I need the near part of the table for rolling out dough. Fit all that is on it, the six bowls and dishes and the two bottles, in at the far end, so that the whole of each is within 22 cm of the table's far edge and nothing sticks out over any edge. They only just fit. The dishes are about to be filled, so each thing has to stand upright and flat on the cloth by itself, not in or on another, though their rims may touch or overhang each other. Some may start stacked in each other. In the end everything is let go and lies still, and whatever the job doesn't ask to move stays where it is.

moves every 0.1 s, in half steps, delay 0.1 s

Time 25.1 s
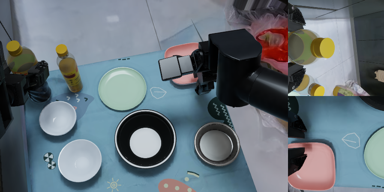C565 R541717367495597524480476595020e588620289 L431686365501559581600500499056e427637231

R495434495 L492416508
R497460497 L492446506
R494486501 L494472509
L495490503
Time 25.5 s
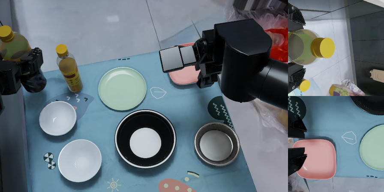C565 R540708367494597524479475595020e593617290 L431676365501558582600500499056e425635231

L495492503
L495492503
L495492503
L495492503
L495492503
L495492503
L497494503
L500494502
hold
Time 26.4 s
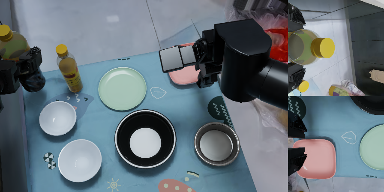C565 R540708367494597524479475595020e593617290 L430675366500557582600500500056e425635231

hold
hold
hold
R495500486502498500500 L518500484500504500490
R490500473502496500500 L539500466500508500490
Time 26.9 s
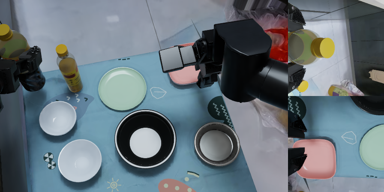C565 R540708366494597525479474594020e594618289 L431674365501557582600500499056e425636230

R488502471501494502500 L554506453498512500490
R489500475 L557510450498512500490
R493500478504496501500 L557506450498512500490
R491500486 L534506467498508500490
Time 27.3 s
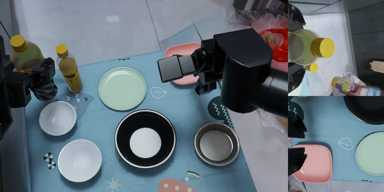C565 R538708361492596526476473593020e597618288 L443674356508557582600500491056e424638224

R492502482502496500505 L539506474500508500490
R491500477502496500505 L552504471500510500490
R487502468501496502500 L570506463498514500490
R491502477 L545508474498510500490
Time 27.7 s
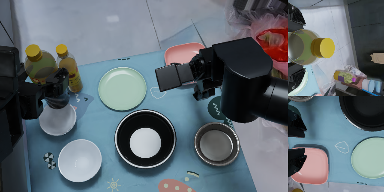C565 R536708357491596527474471592024e599619287 L452674350513557581599500484056e424639221

R491502477502496500500 L547508484498508500490
R489500475504494501500 L562506488500510502490
R485502466503494503500 L583504487500514500490
R493502478 L555504492500510500490
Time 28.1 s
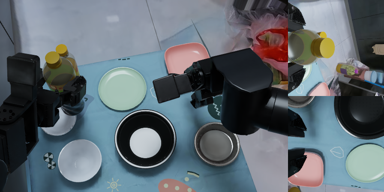C565 R534708352490595529472469591024e601620285 L463675347519558580597500477056e425640220

R491500477502496500500 L549502501500510500490
R490500473504494501500 L562500508500512500490
R486502464503494503500 L582502509498514500490
R491502475 L552504504498508500490
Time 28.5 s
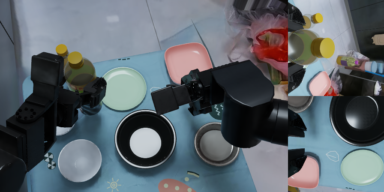C565 R532708347488594531469467589024e603621284 L475675348524558578595500470056e428641224

R491502477502496500506 L552502508500508500490
R489500475502496500506 L561502512500510500490
R485502466502494500505 L581502513500514500490
R490500479 L554502508500510500490
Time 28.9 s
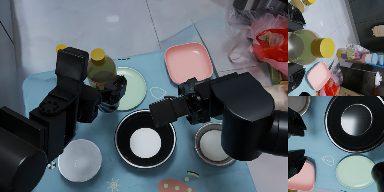C565 R530708343487594532467466588029e604622282 L484675350528558577594500465056e432641228

R491502477501496502500 L552502508500510500490
R492500473503496503500 L563502513500512500490
R488502464504494501500 L581500513500514500490
R491502475 L554500508500508500490
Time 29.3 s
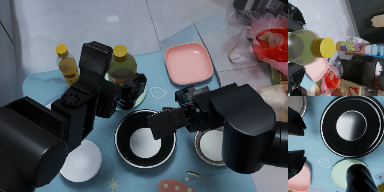C565 R528708337485593534465463586030e605623281 L497675353535558574590500457056e436641234

R491502475500496502505 L552502508500510500490
R490500473501496502505 L563504511500512500490
R487500466504494501500 L581500513500514500490
R491502477 L554500508500510500490
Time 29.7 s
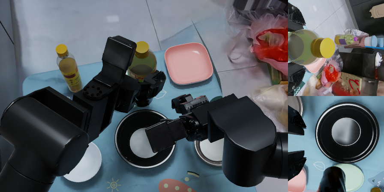C565 R526708332483592535462462584034e606624280 L509675355540558571587500451056e441640240

R491502477502496500500 L551500510500510500490
R490500473503496503500 L563502513500510500490
R484502461501494502500 L582500511500514500490e525478543
R491502475 L552500506500510500490e509480531
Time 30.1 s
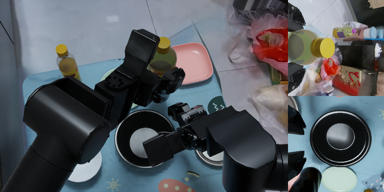C565 R524708328482592536461460583034e606625279 L518675357544558569584499446056e446638244

R489500475502496500500 L545510508500508502490
R487500466504494501500 L559522512500510500490
R484502461501494502500 L565520505500512500490
R484502461501494502500 L534536502500506500490e513490515
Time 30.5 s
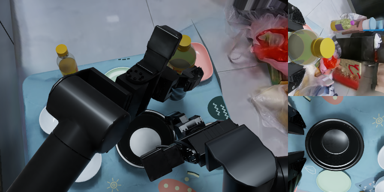C565 R522708322480591537458458581034e606627278 L530678359549558565580499440056e450635250

R482500463503494503500 L512550503e503496507
R485502466501494502500 L503548497
R487502468502494500500 L501540496
R488500471504496501500 L505534497
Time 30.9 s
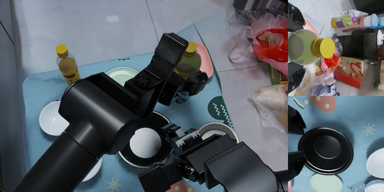C565 R519708316478590538456456578034e606628277 L531685360550557565580500440056e451635251

R487500468501494502500 L506536493
R492500480 L508524494e499494506
R495500486 L507514496e494490509
R495500486502498500500 L503510497
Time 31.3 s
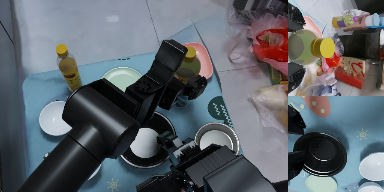C565 R518707312476589538454455576034e605629276 L532690359550557565580499439056e452635251

R493502484 L500510500
R493502484502498500500e499512487 L500510498
R493500484e501512486 L502510499
R494504482500498502500 L505508497
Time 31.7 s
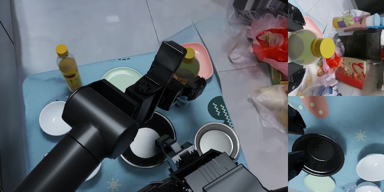C565 R516708309476589540453454575034e605630275 L531691360550558565580499440056e451634252

R494500488 L505508497e496492507
R497500493 L507506496e494492507
L500504498
L498504500
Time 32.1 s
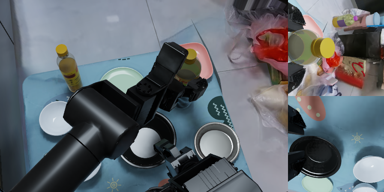C565 R516708308475588539453453575034e605631274 L532691359550557565580499439056e451633252

hold
L500504498
hold
hold
L502502499
L502502499
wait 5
L501502496
L499502494
L501500494500500500527
L501502496500500502527
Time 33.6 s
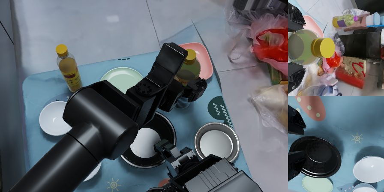C565 R516708308475588540453453575034e605631274 L532691359550558565580500439057e450633252

L501502496500500500524
L499504498500500500514
L499506496
L497508495
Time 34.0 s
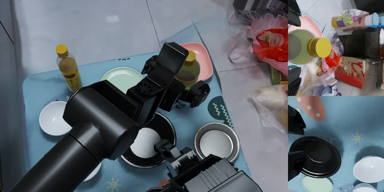C565 R516708308475588540453453575034e605631274 L532690359550557565579500439083e450633252

L497510495
L499510496
L499508496
L490496483
L482480473
L466456459
L457438447
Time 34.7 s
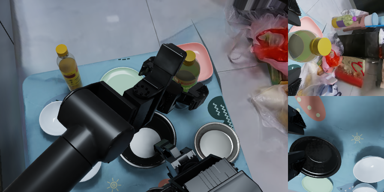C565 R516708308475588540453453575034e605631274 L529685355550557565579500439083e444632250

L451446447499504506500e427482479
L447460453498508510500e434474485
L449494474500516518487
L455522492500524525487
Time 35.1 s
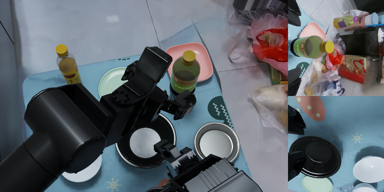C565 R516708308475588540453453575034e605631274 L520677346551561561575504434082e433628248

L457540498501526531480
L455542500501524531485
L457542500499524531483
L454544502499524531489
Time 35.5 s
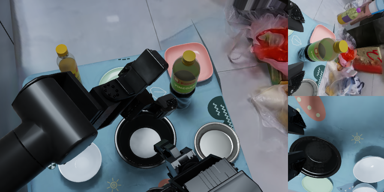C565 R516708308475588540453453575034e605631274 L514683345549569553561517423062e429622251

L456542502501524529484
L457542500501524529488
L455544500499524531483
L456542502499524531488
